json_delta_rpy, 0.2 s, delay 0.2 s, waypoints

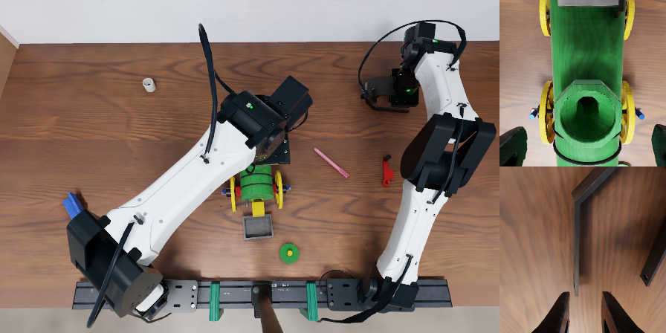R 515 -395 67, 14 -26 -95, 98 -11 18, 17. L 294 16 211, 25 1 -97, 6 -100 1, 80. Camera 56 27 794, 34 0 -94, 0 -100 0

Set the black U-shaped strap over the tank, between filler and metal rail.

{"right": {"position": {"x": -3.2, "y": -1.3, "z": -24.5}, "rotation": {"roll": -0.3, "pitch": 0.3, "yaw": 0.0}, "grip": 0.18}, "left": {"position": {"x": -0.2, "y": -0.3, "z": 0.4}, "rotation": {"roll": 0.4, "pitch": -0.1, "yaw": -0.4}}}
